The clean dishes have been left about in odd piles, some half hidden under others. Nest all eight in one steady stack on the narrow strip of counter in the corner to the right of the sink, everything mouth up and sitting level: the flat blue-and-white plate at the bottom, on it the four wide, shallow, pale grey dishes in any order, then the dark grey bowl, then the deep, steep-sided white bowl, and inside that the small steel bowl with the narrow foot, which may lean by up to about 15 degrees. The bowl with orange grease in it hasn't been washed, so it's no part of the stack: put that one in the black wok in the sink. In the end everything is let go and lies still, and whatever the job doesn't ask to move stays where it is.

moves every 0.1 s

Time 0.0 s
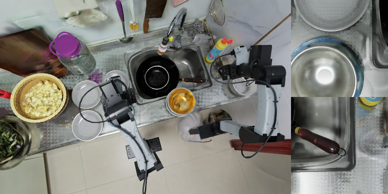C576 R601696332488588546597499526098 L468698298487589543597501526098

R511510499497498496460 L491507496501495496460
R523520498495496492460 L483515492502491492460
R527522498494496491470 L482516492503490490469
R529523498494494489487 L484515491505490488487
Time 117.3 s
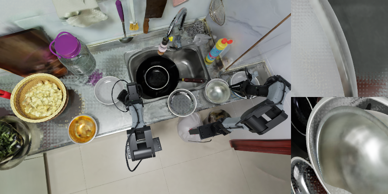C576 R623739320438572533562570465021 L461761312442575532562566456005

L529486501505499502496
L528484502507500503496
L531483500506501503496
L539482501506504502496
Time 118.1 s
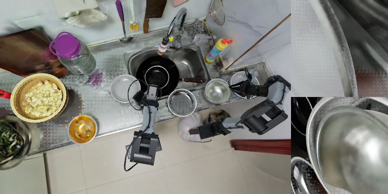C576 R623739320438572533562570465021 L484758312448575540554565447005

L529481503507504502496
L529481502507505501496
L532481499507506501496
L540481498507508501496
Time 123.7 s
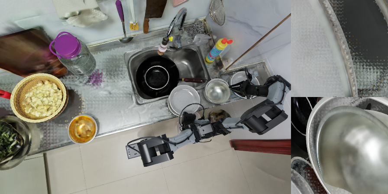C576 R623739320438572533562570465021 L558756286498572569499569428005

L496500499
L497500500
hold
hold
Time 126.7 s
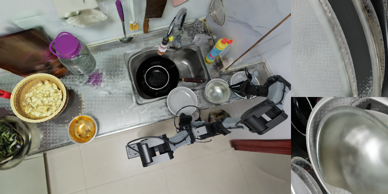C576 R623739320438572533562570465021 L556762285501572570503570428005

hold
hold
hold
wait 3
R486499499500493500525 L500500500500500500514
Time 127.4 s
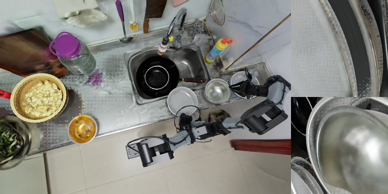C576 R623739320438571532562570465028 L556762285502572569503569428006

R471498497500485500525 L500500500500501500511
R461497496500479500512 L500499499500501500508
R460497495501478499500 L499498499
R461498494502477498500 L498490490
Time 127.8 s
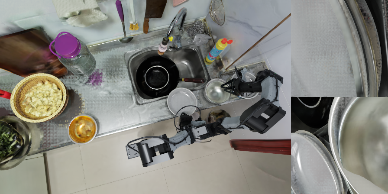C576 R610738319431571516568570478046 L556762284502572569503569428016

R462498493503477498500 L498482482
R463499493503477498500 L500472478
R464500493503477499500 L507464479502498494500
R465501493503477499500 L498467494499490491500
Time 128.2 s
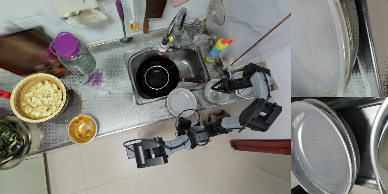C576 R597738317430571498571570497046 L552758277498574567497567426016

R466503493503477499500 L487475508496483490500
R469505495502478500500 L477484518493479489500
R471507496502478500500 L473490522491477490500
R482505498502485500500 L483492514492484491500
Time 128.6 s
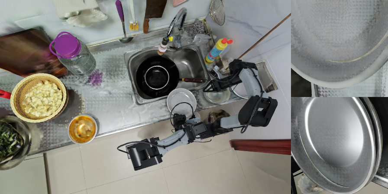C576 R585740315432571481570570514046 L542754283487578561517563424016

R483506499503484500500 L484494514492485491500
R482507501503482500500 L481494517491484490500
R485506501503485500500 L485493514493487491500
R487507503503484500500 L485493514492487490500
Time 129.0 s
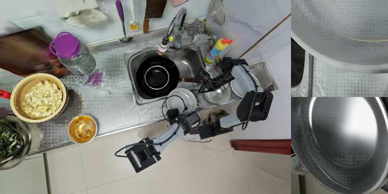C576 R579742315436571470566570526046 L534755288481583552535556425016

R487508505503482500500 L480493516491485490500
R489507504502485500500 L486492514493489492500
R495509507502483500500 L485492513494489491500
R499510513502481500500 L481492513493487490500
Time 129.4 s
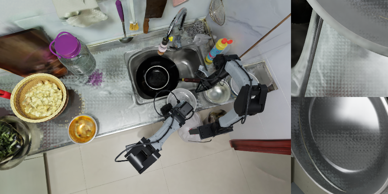C576 R576744317442571460561570537046 L525756293477588542552547429016

R504515522503476500500 L472492515492482488500
R510518526504474500500 L472491514493481487500
R510513519505481500500 L473490511494482487500
R507508508505488501500 L473489509495482486500
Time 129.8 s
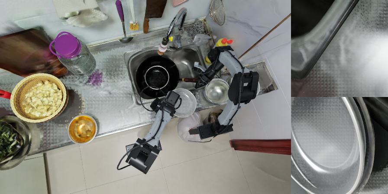C576 R577748324451572450553570549046 L512756296475593528573537442016

R505502500503493500500 L473489507496481486500
R503501500502496500500 L473488506496481486500
R502501500501497500500 L473487504498481485500
L472487504499481485500
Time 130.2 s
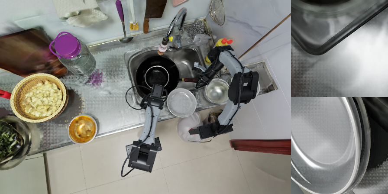C576 R578749324453572450551569551046 L499755297479596517589526462016

L472487501500481485500
L472486501501481486500
L472485499502481486500
L471484498503481486500
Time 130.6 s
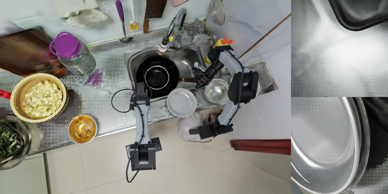C576 R578749324453573449550569552046 L486754295487599509598514488016

L471484498504481486500
L470484498505481487500
L470484498505481487500
L469485497505481487500
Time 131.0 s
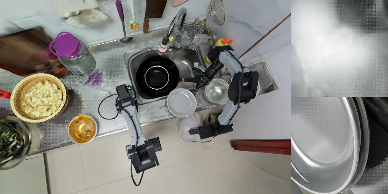C576 R578749324454573449550569553046 L473751291495600508599503515016

L469487497506481487500
L468488496506482488500
L468488495507482488500
L467487494508482488500
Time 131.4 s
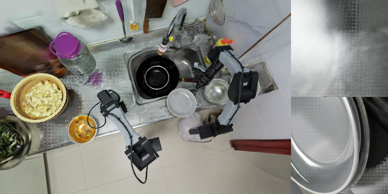C576 R578749324454573449550569553046 L460749287503599511591493541016

L480489499507489491500
L479489499508489492500
L475489495508487492500
L478489496507489493500
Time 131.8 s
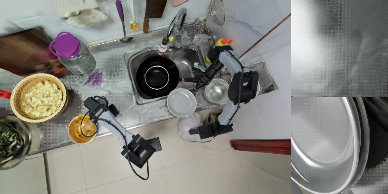C576 R578749324454573449550569553046 L451748283508599515581485557016

L477489495508489493500
L474489492509487493500
L476490493508489494500
L476490491508489494500
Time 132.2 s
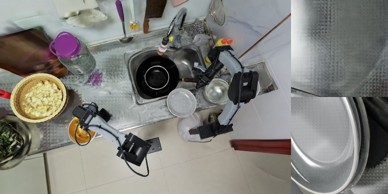C576 R578749324454573449550569553046 L443748278510597520570479568016

L473489489509488494500
L473489490509488495500
L473490488509489495500
L473490485510488495500
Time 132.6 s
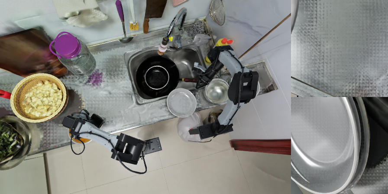C576 R578749324454573449550569553046 L434747270513596526555471578016

L471490483510488496500
L471490482510488496500
L471490481510489496500
L469491478510488496500
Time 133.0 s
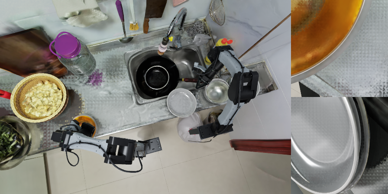C576 R578749324454573449550569553046 L424746261513593533538464585016

L478491487509493498500
L478491487509493499500
L475490485510492499500
L470491479510489499500
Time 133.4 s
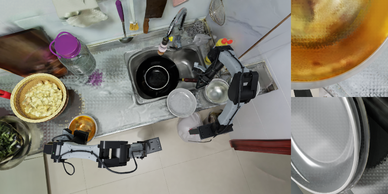C576 R578749324454573449550569553046 L417746253512591539526459587016

L476493484509492499500
L480492489509494499500
L481491492508495500500
L481492491508495501500
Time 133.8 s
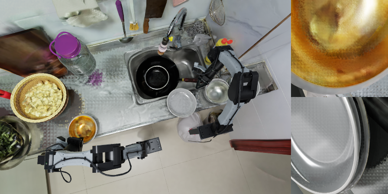C576 R578749324454573449550569553046 L411746247511589543517455588016

L484492492507495501500
L486492495507496501500
L488492497507497501500
L489493498507497501500
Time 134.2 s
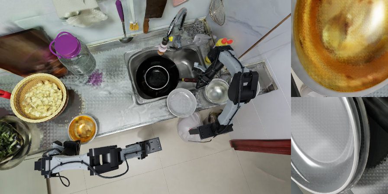C576 R578749324454573449550569553046 L408746244509588546512453588016

L490493498506497501500
L490493498506497501500
L489493498506497501500
L491493500506498501500
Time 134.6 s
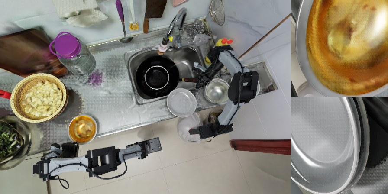C576 R578749324454573449550569553046 L406746242508588547510452587016

L493493502505499501500
L495493503505499501500
L495493504505499501500
L496493504505499501500
L496493504505500501500
L496494503504500501500
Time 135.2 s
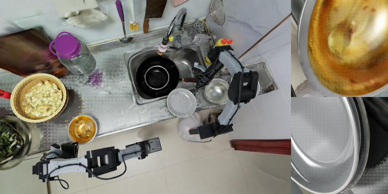C576 R578749324454573449550569553046 L405746241508587548509451587016

L495494503504500501500
L495494503504500501500
L496494503504499501500
L496494503504499501500
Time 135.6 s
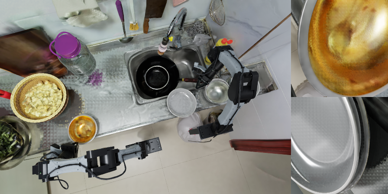C576 R578749324454573449550569553046 L405746241508587548509451587016

L496494503504500501500
L496494503504500501500
L496494503504500501500
L496494503504500502500
L496494503504499502500
L496495503504500502500
L497495502503500501500
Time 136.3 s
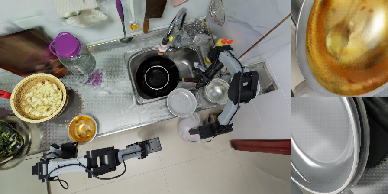C576 R578749324454573449550569553046 L405745242508587549508450586016

L497495502503500501500
L496495502503500501500
L497496502503500501500
L497496502503500501500
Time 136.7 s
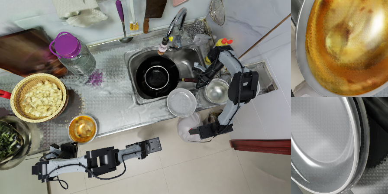C576 R578749324454573449550569553046 L405745242508587549508450586016

L497496502503500501500
L497496502503500501500
L497496502503500501500
L497496502503500501500
R496511498 L497496502503500501500
R493522496 L498497502503500502500
R491531492 L499498502
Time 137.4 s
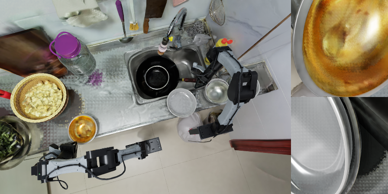C576 R577753325454574451549567556046 L404744242507586551508448585016

R490532487496501500500
R493521488496501500500
R492516487496502501500
R492515488497502501500
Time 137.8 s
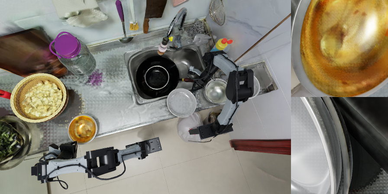C576 R575760323455574450549567555046 L404744242507585552508448585016

R493513488497502501500
R493511488497501500500
R493510488
R493510488
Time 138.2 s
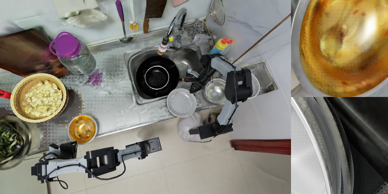C576 R573763321455574450549567555046 L404744242507585552509448585016

R496507489497502501500
R496506490498502501500
R496507491 L502500500
R495507490
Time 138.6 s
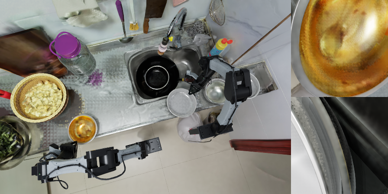C576 R572766319455574450550568555046 L404744242508585552509447585016

R495506490
R496504491
R497502492
R498501494
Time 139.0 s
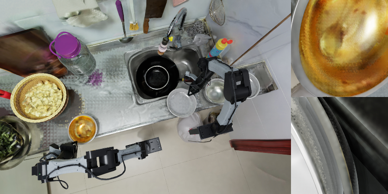C576 R571767318455573449550568554046 L405744242508585552508447585016

R499500494
R499500495
R499500495
R499500495
R499500495
R499500495
R499500495
R499500495
R499499497
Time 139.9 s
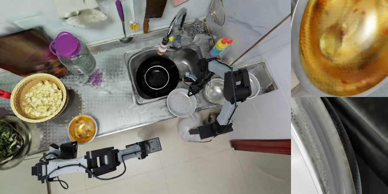C576 R571768317454573449550569553046 L405744242507585552509448585016

R499498499
R499498500
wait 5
R500498501
R500498501
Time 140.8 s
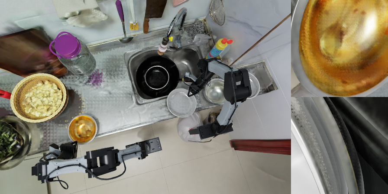C576 R570767317454572449550569552046 L405744242507585552509448585016

hold
hold
hold
R500499500500500500460
R500499500500500500460
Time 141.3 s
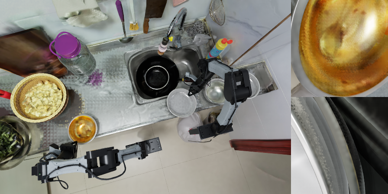C576 R570767317454573449550569553016 L405744242507585552509448585016

R500499500500500500479
R500499500500500500491
R500500500500500500491
R500500500500500500491
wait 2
R501484500
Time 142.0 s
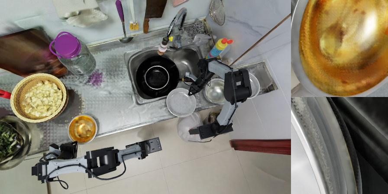C576 R570767317454573449550569553010 L405744242507585552509448585016

R501468500
R503452503500507500491
R505444511504513501491
R509446513504520502491
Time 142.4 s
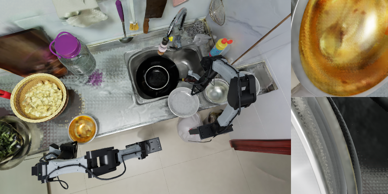C576 R572754315453573451554568550010 L405744242507585552509447585016

R513449513502526502491
R517459511500529502491
R520465508499529503491
R524473503498530503491
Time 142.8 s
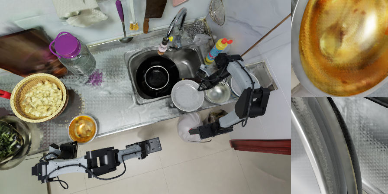C576 R579741318442575469566566537010 L405744242507585552509448585016

R527480497497529503491
R530485495497529503491
R531487496497528504491
R532490495497528504491
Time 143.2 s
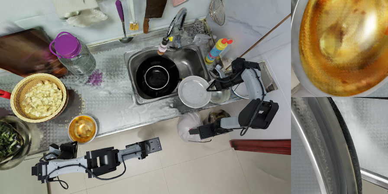C576 R590737316436576488574565515010 L405744242507585552509448585016

R532491495498528505491
R533492494499527505491
R534493494499527505491
R535495495500526504491
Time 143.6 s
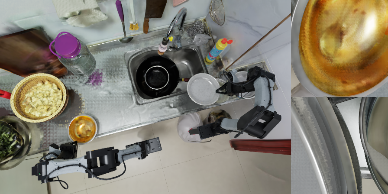C576 R603736313435575507575566492010 L405744242507585552509447585016

R535495495500526504491
R535495494500526504491
R536496493501526504491
R536497493501526504491
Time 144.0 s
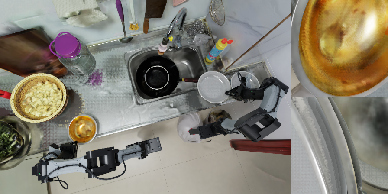C576 R616736310440575526569566470010 L405744242507585552509448585016

R537496494501525504491
R537496494501525504491
R538496495502526504491
R539496496502526504491
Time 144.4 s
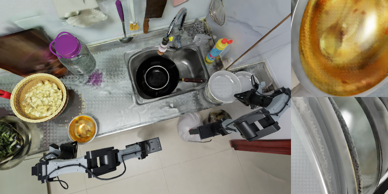C576 R628736307449575541558566452010 L405744242507585552509447585016

R541496498503527503491
R543497499503527503491
R545497500503527504491
R547497502503528504491
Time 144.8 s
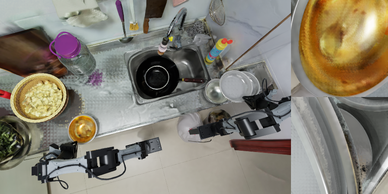C576 R641737304462576553543565438010 L405744242507585552509448585016

R549496504503528504491
R549498509503527504491
R548501513504526504491
R535500512504520505491
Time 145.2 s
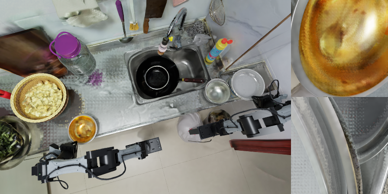C576 R655740306479576561529565429010 L405744242507585552509448585016

R525503516503514507491
R519507520503509506491
R518509522503507505491
R512508521503504506491
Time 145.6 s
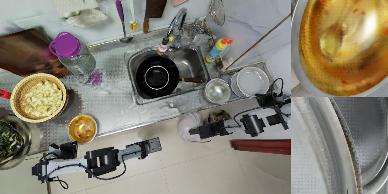C576 R662743310484576563522565427010 L405744242507585552509448585016

R507505515503503506491
R505506511503502505491
R504506509504502503491
R503508508503501503491
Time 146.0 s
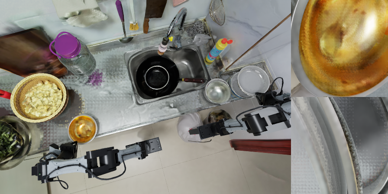C576 R664745313485576564520565427010 L405744242507585552509448585016

R500510507503500504491
R500510507503500504491
R500510506503500504491
R499510506503500504491
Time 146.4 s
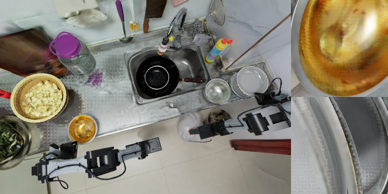C576 R664749313485576564519566427010 L405744242507585552509448585016

R499508506503500504491
R499505506503500504491
R499502506503500504491
R499501505503500503491
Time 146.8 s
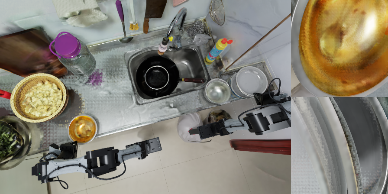C576 R664750313484576564518566427010 L405744242507585552509448585016

R499501505503499503491
R499501505503499503491
R500500505503499503491
R500500505503499503491
R500500505503500503491
R500500505503500503491
R500500505503499503491
R500500505503499503491
R500500505503499503492
R500499505503500503491
R500499505503500503491
R500499505503499503491
R500499505503499503491
R500499505503499502492
R500499505503500503491
R500499505503500503492
R500499505503499503492
R500499505503499503492
R500499505503499502492
R500499505503499503492
R500499505503500503492
R500499505503500503492
R501507507504499501492
R501513508504499500491
R500513507504499501492
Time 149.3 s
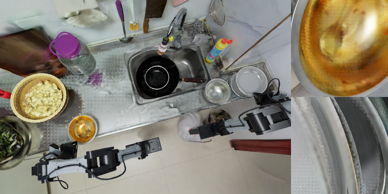C576 R665753314486575564520566427010 L405744242507585552509448585016

R497513505503500504492
R498512505503500503492
R498512505503500503492
R498509504503499504491
